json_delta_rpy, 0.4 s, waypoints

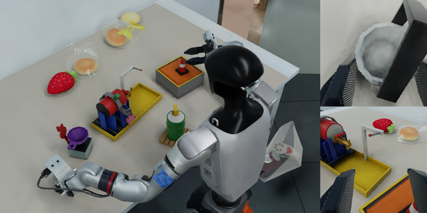R 355 -183 180, 63 76 -16, 77 -64 -2, 50. L 314 402 14, 68 -4 -73, 8 -99 12, 50. Camera -424 649 1089, 52 -47 -72, -67 -74 0

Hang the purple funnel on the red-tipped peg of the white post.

{"right": {"position": {"x": 0.0, "y": 0.3, "z": 0.0}}, "left": {"position": {"x": -19.2, "y": -0.9, "z": 29.6}, "rotation": {"roll": -0.3, "pitch": 0.2, "yaw": -0.4}, "grip": 0.80}}
